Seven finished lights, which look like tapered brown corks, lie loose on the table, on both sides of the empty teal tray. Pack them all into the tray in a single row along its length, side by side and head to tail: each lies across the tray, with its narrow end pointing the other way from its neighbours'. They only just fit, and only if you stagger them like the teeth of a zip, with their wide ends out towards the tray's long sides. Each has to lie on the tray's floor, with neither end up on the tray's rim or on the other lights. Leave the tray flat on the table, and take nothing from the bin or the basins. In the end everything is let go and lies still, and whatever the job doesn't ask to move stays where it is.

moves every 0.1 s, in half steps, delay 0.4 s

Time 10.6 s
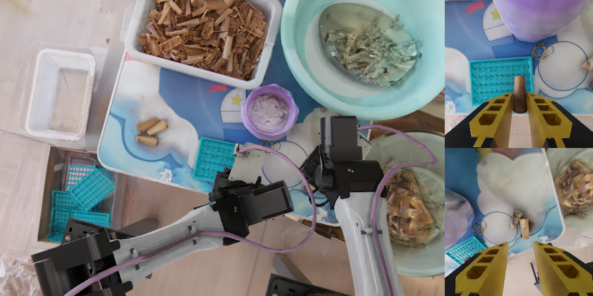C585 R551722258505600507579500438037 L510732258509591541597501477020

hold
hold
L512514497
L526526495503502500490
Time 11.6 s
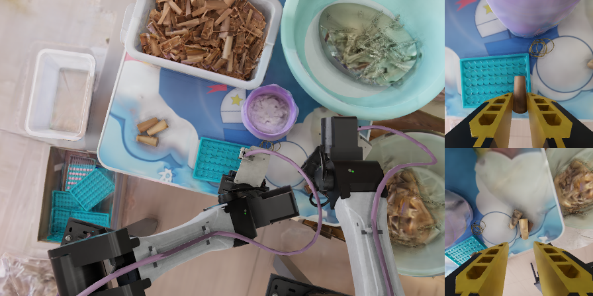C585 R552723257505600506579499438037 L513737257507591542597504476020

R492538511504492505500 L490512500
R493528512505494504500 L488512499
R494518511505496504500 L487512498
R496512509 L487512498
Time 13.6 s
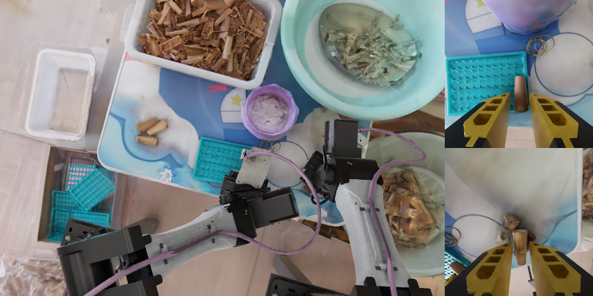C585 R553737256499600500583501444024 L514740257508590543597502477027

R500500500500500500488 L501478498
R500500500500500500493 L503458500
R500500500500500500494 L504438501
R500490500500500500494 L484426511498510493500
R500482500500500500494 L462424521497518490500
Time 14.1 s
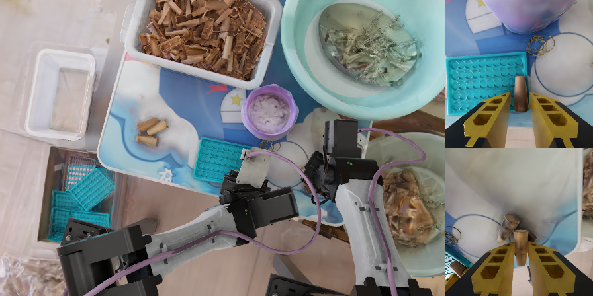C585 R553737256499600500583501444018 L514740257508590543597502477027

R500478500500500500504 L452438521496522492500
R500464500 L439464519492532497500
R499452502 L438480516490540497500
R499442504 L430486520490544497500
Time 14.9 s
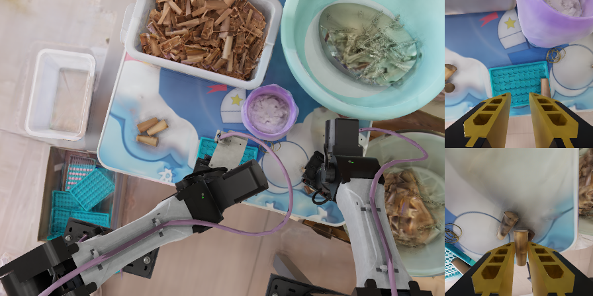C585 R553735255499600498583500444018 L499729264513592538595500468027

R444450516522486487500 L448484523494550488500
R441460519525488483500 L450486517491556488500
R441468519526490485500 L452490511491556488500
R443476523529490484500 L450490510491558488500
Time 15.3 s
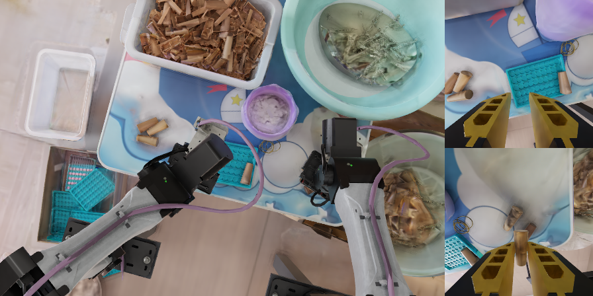C585 R549730255499600501585501447018 L489729269519593531590496456027

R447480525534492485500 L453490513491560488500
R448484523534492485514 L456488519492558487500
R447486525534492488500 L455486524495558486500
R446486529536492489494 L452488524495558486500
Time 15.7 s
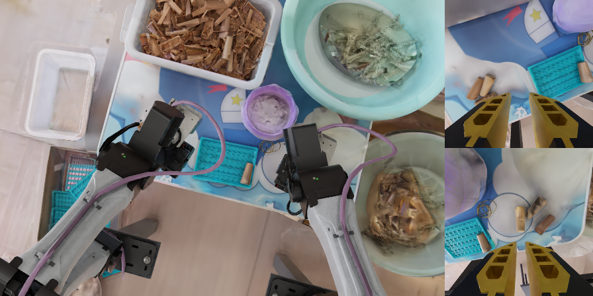C585 R538726256504599510591501458012 L476729274525594522582491444027

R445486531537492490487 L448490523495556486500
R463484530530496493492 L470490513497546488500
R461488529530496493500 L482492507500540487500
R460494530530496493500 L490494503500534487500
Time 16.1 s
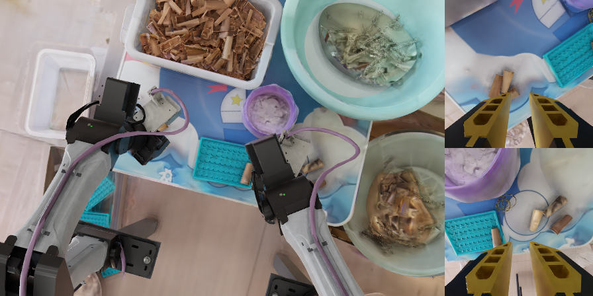C585 R528726257508598521595499468022 L464730279530595510570485430027

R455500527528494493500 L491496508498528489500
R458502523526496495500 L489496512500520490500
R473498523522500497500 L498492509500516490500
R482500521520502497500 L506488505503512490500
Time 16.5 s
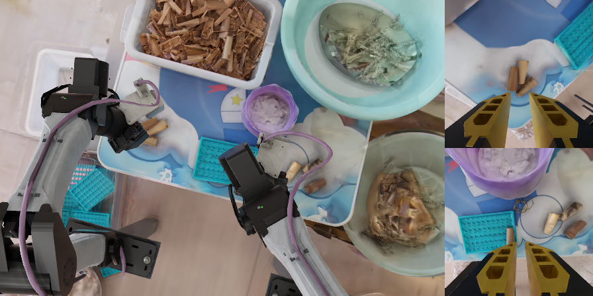C585 R520726259509594532597499475012 L455732282532595501557481420027

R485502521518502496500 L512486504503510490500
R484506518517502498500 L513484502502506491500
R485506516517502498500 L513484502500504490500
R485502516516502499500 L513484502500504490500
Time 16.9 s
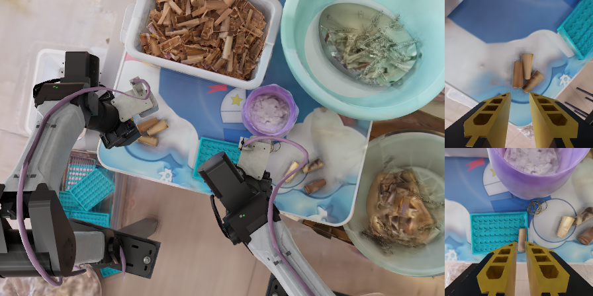C585 R513728260509591540598499481012 L452733284533594497550480416027

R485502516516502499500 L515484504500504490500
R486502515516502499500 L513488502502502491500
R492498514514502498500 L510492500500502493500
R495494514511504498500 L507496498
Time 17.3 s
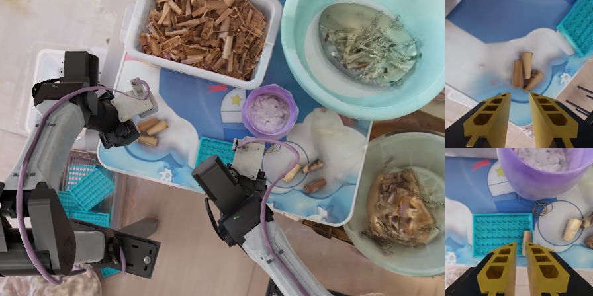C585 R511730261509590544599499483012 L452733284533594496548480415027

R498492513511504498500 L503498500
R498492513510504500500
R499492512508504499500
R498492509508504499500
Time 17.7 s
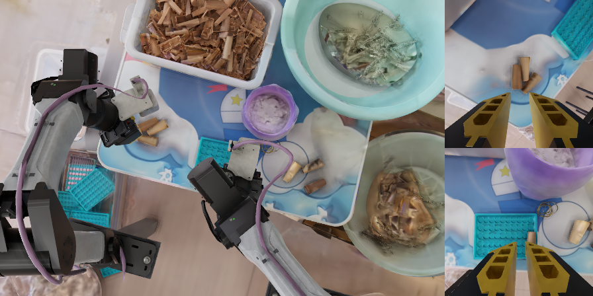C585 R509731261508588546599499484012 L453732284537593496546478414027

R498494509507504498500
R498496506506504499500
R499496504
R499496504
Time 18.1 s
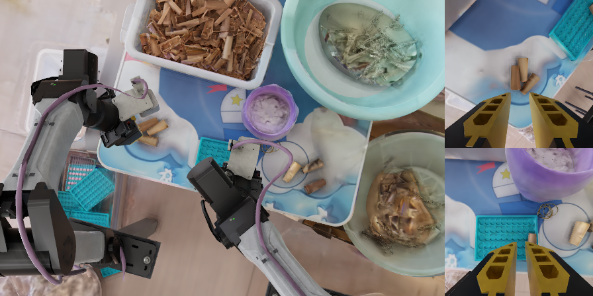C585 R509731262509588548599499484012 L454731284538593496546478414027

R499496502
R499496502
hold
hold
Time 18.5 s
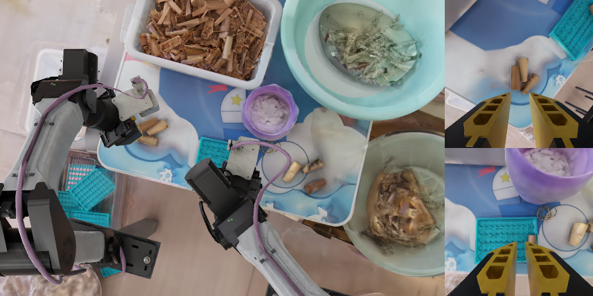C585 R509731263510586550598498482012 L454731284538593496546478414027

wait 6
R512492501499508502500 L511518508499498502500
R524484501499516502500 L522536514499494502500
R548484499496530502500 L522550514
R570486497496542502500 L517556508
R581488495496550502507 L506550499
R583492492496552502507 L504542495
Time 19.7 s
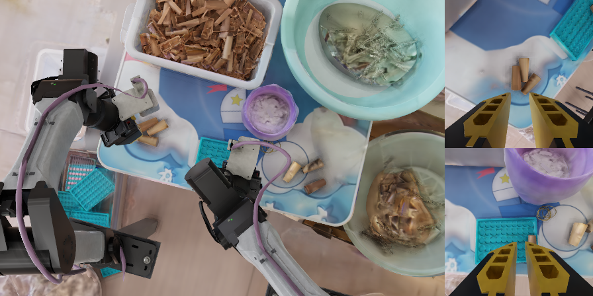C585 R509730263511586550598499481012 L454732285538593496546478414027

R579494491496554502508 L502526497
R579494491496556502505 L504516495
R578494493496556502506 L503510492
R577496490494556501500 L503510490
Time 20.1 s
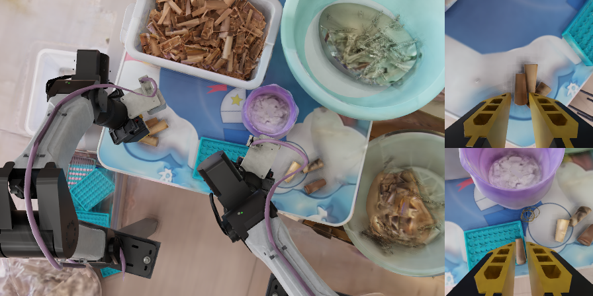C585 R518729263518588545593499463016 L456740286537593496547478414027

R580502487494556501500 L502510487
R581506485493554500500 L502510487
R583512482491554498500 L501508488
R583516482490554500500 L500504493
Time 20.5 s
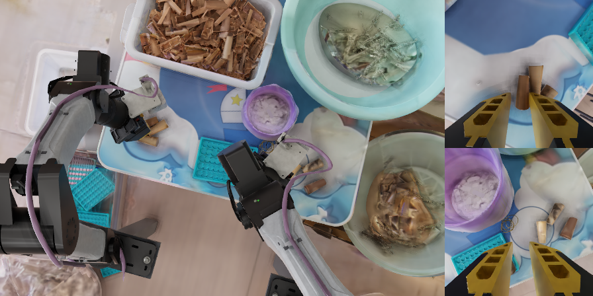C585 R529728264527589537579501439025 L456741287537593498547479414027

R573520482490546500500 L501502496500500500485
R563522482490540500500 L500502497500500500485
R538518483493524500500 L500500500500500500492
R519514484493514500500 L500500500500500500493
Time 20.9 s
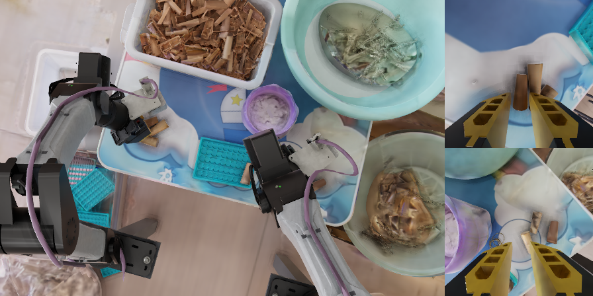C585 R541728264534590528559503419026 L456742286537593497548478415027

R508510486493506500500 L500490500500500500493
R505510486493504500500 L500478500500500500493
R505510486493502500500 L500458500
R505510486491502498500 L500440500
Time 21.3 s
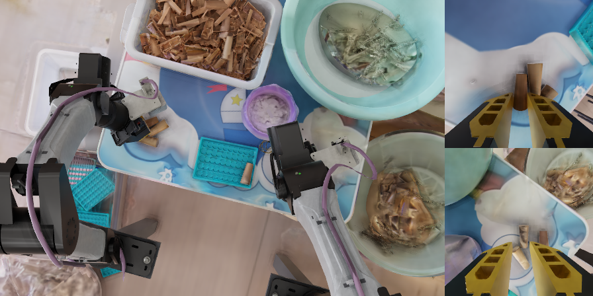C585 R550729263538590521543502410026 L456742286537593497548478415020

R505508486493502500500 L511426496506490502490
R506508489494502498500 L521422488509478504490
R502504494 L537436470508466506490
R501502496 L543456455505456506490
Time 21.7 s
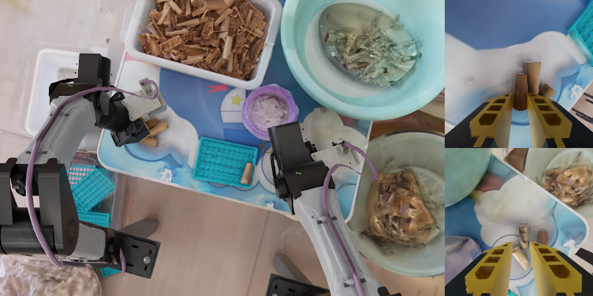C585 R550730263538590520542502409026 L456741285537593495548476416020

L545476453505450506490
L543482465508444509490
L541482478511440508490
L541484485514438508490
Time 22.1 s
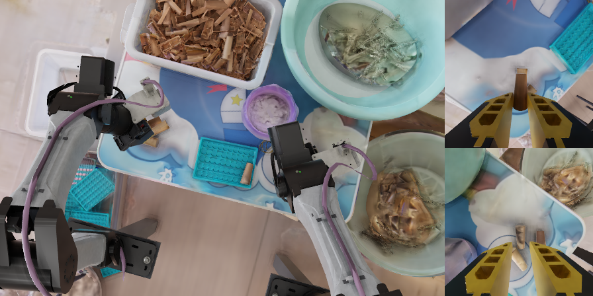C585 R550730262539590517541500409026 L461731282536593503556482419020

L537486487514436508490
L538488486516436509490
L538490486516434509490
L537492487516434509490
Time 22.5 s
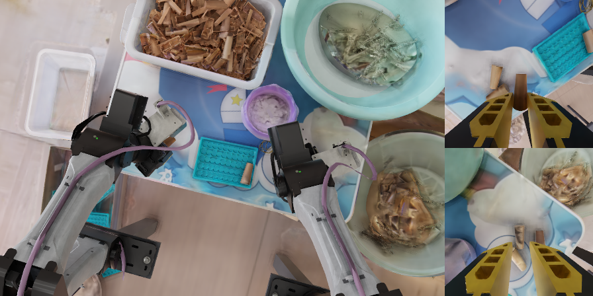C585 R550731262539590517541499409026 L469730272529595510572485432020

L519490501514444505490
L515492506515450504490
L514496505512454504490
L519498501512462504490
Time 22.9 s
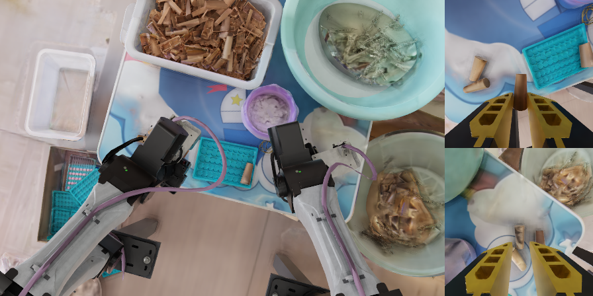C585 R550731262539590517541499409026 L477731264519596518586493449020

L519494501510468503490
L514488511512474501490
L512488514513478500490
L514488515513480500490
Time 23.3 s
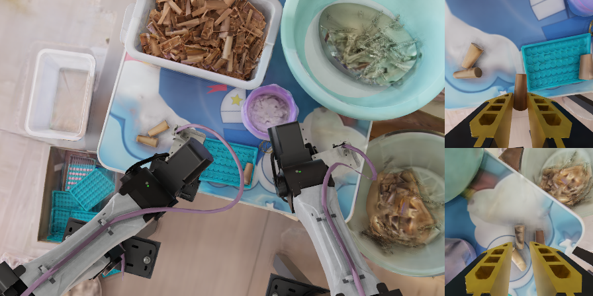C585 R550731262539590517541499409026 L480732261511597524594498466020

L515490516513482500490
L518492513512484501490
L519490514513484500490
L519486519512486497490
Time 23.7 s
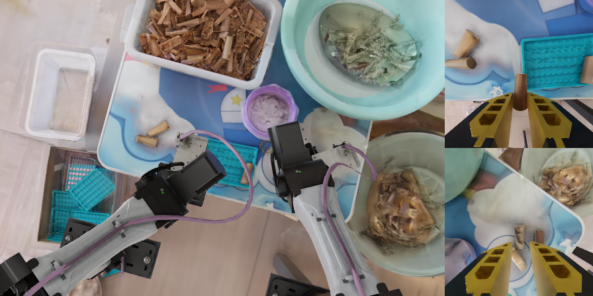C585 R550731262539590517541499409026 L482733258506597525597500476020

L516482522512490497490
L512480524511494496490
L513478522511496496490
L512480521511496496490
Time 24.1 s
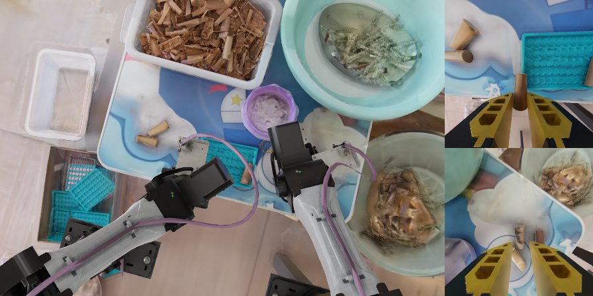C585 R550731262539590517541499409026 L482735256502597526598503482020

L513480520511498496490
L510482517510498497490
L506486512507498498490
L502492507
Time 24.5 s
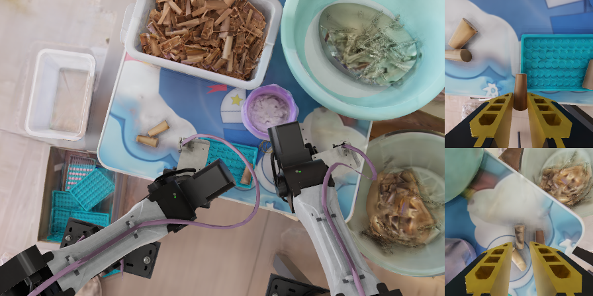C585 R550731262539590517541499409026 L483735257502596527599502484020

L500496503
hold
hold
hold
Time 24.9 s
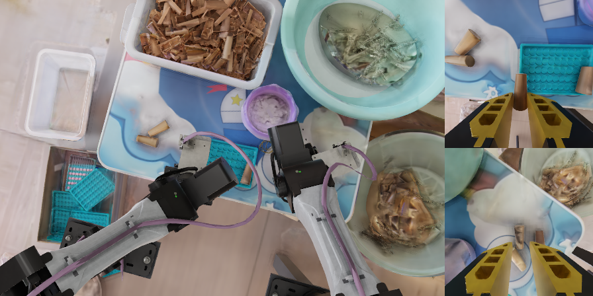C585 R550731262539590517541499409026 L484733259502595530599502486020

hold
hold
hold
R511518508 L511510508502496501490
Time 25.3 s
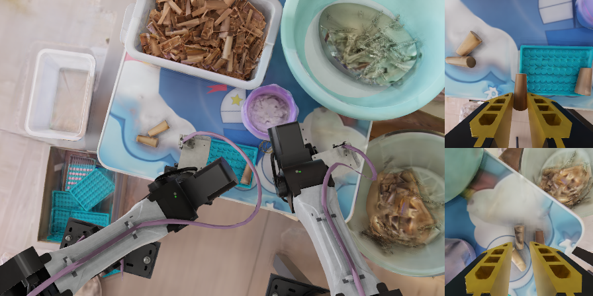C585 R550731262539590517541499409026 L484733259503595531599502486020

R524536515 L521518518506490502490
R521550515 L521530518504490501490
R513558512 L516538515504492501490
R500548513502494501500 L508534509
R498538513502494501500 L502534504
R498524513 L494530498
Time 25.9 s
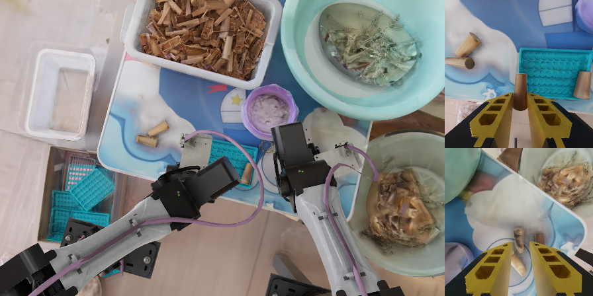C585 R552733262540590516540499408026 L486734260502595532599502488020

R500518507 L491524496
R499510504 L489520494
R500508503 L488518493
R500510503 L486520492498500506490
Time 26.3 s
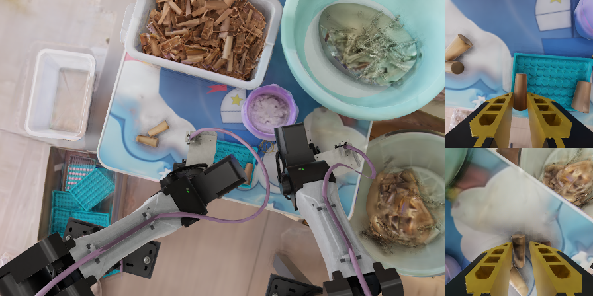C585 R553739263540590517540500408026 L488737263503594534600501491020

R500508503 L486520492497500508490
R500508500 L488516493496500505514
R499506502 L495508496498500503507
L497504498
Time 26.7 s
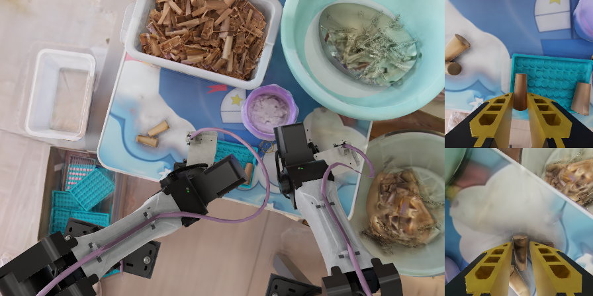C585 R553740263540590518541500409026 L489738263503594535600500491020

hold
hold
hold
hold
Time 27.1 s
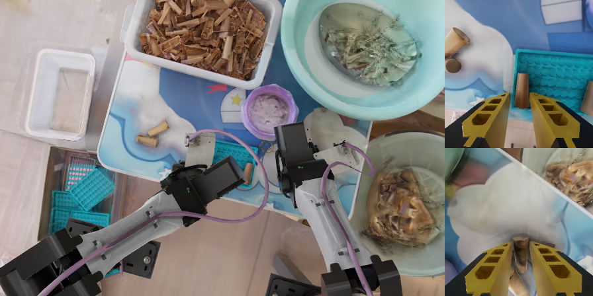C585 R554741263540590517542499409026 L487740262501594534600502491028

R497500500500500503486
R497498500500500503486
R497498500502500501492
R498498499502500501492
R498498499502500501492
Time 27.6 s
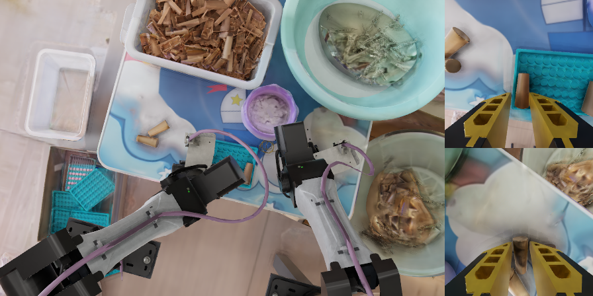C585 R554741263540590517542499409023 L487740262501594534600502491027

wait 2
R498488499 L500488500
R497476500 L500478500
R498458499 L502458501
R500440500 L506438502
R489430504501488498490 L502426511502512494500
R481430506501478498490 L491428518501524496500
R463444500498464499490 L472444524498538499500
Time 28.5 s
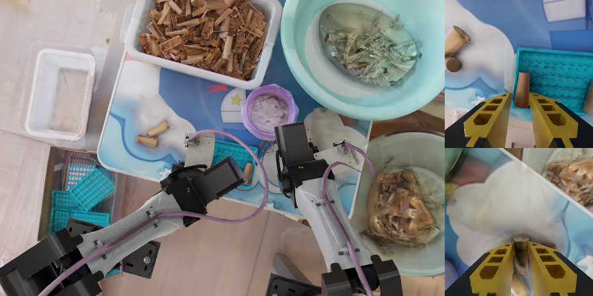C585 R553741263539591517542499409020 L487740261500594533600503491027

R447456498497456498490 L463458530496548502500
R437468501497450498490 L465468531497558500500
R438474504498450499490 L467476531496564499500
R439478505501450498490 L470484527497568498505
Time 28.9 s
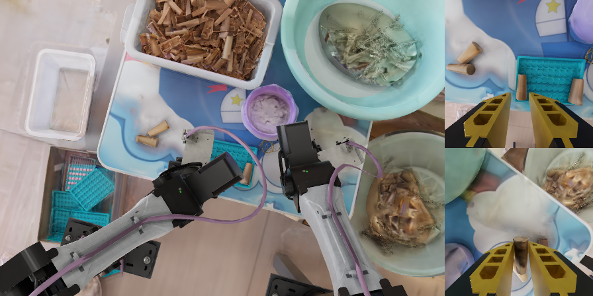C585 R552732264537591520546501411020 L486731264503594534599502487027

R439482505501450498490 L472490524497570498505
R438488504501448498490 L475492524498570496506
R438492504503448500490 L478492526499572494500
R436494505503448500490 L479494532501570496500
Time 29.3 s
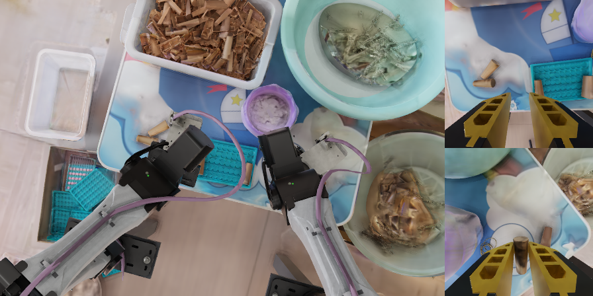C585 R543729263532591527566499425020 L477727270507595531595503469027

R435494507504450501490 L481496533502570494500
R450492510504464501490 L497490528503556492500
R456494509504468501490 L503486527504550491500
R461494509504472501490 L504486525506546489500
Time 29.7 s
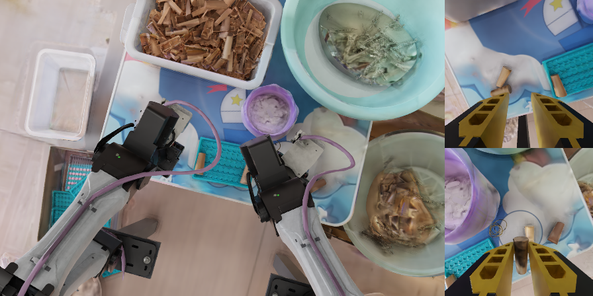C585 R534728262524591532583498444020 L469728275513596525584503446033

R460496507504472501490 L500488527504540491500
R462498507504476501490 L499488524504534491500
R472498507504482501490 L507484520506528489500
R476502505504486501490 L510486517506524489500
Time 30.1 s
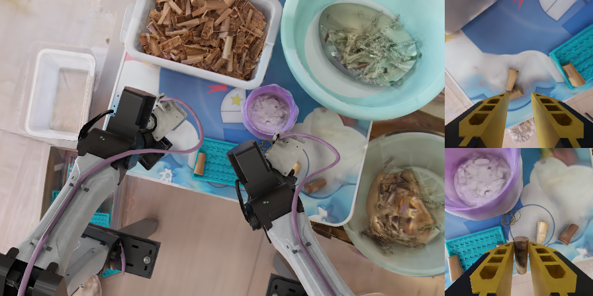C585 R527729262518592536592498461020 L465730279518596519570501429033

R478504506504486501490 L508490516504522491500
R475506504502486501490 L509494519504520491500
R474506505502486501490 L507494520504520491500
R475506507502488501490 L510492520506518489500
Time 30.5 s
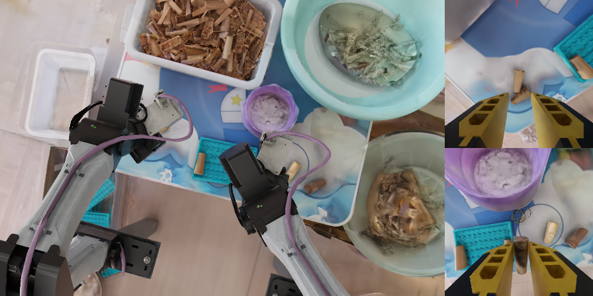C585 R522729263513591539596499470020 L462731281520596517561501421033

R481506506503490500490 L513486520506514489500
R486506505503494500490 L515482516507510488500
R491504506 L517480518508508489500
R492504504 L515480516508506489500
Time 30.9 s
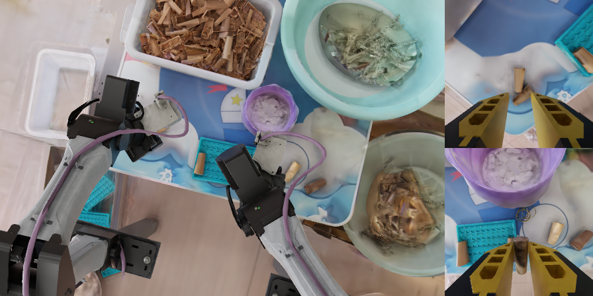C585 R520729263511591540597499476020 L461733281521597514555500417033

R492502504 L515480516507506490500
R492504504 L512482514506504492500
R495502504 L509486512505502494500
R498502503 L505492504
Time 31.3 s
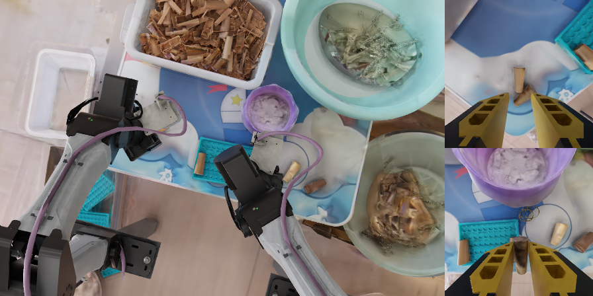C585 R519730263510591540598499478020 L461734281522597513553499415033

L502496501
hold
hold
hold
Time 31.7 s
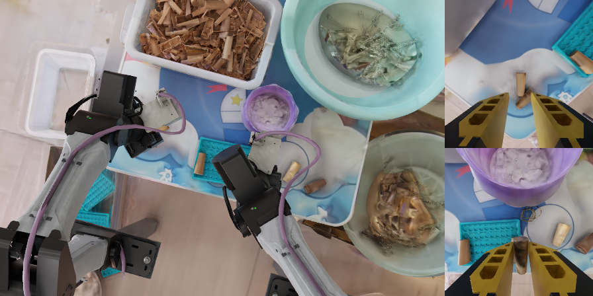C585 R518730263509591540598500479020 L463732283526595515551499414033

hold
R485504514 L515514506
R470508527 L532532511
R464520535500500500490 L530550510500496500500
R466524539 L519566504496494502500
R479524529505502504490 L502564497496492502500
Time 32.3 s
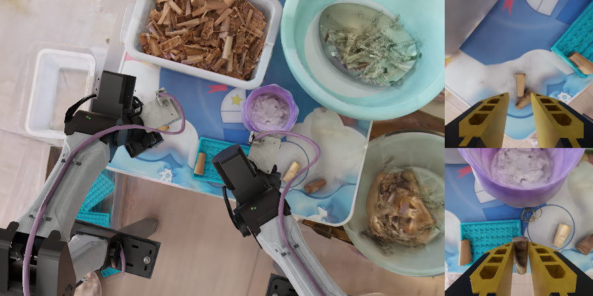C585 R518730263509591541598500479020 L463732284527595515551499414033

R486522522506504505490 L496556495495494504500
R491514518506504505490 L496540495496496505500
R494514511505504504490 L495530494496496505500
R499510504 L494526488495496504500
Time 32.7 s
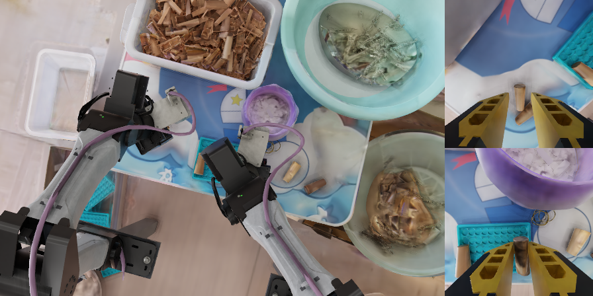C585 R514736266510592538598497482020 L468736286528594517550500413033

R502506501 L492526484494496505500
R502502501 L493526482491496506500
L493524482491496506500
L492522484492496504491
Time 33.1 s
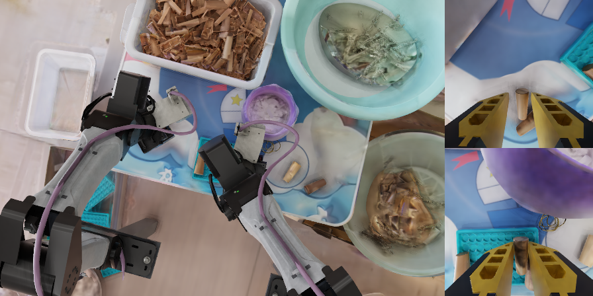C585 R512739268509591540598499482020 L468739287529594518550501414033

L494514488495496504491
L496506495498498503494
hold
hold
